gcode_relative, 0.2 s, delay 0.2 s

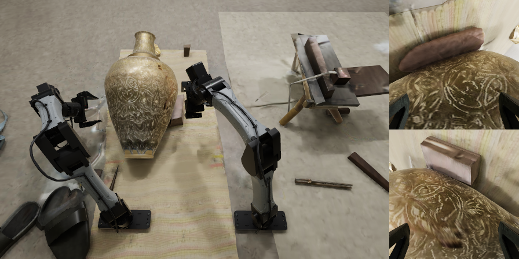R 418 31 217, 37 44 -82, -87 -14 -47, 97. L 424 422 155, 49 -49 -72, 86 14 49, 97. Camera -139 -10 950, 51 1 -86, 1 -100 0

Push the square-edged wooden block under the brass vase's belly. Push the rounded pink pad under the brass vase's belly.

T1 G91 G1 X-1.0 Y1.7 Z-0.4 A-0.1 B-0.2 C0.4 S98.2
T2 G91 G1 X-0.2 Y1.6 Z-0.1 A0.2 B0.2 C0.3 S97.8
